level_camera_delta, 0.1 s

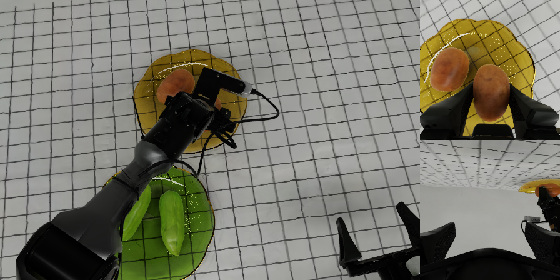R 270 608 65, -22 23 95, -97 5 -24, 100. L -14 705 298, 11 91 41, 92 6 -39, 59. Camera 748, -1 95 32, 100 1 0

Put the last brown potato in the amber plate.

R500500500500500500500 L502508500501501500460
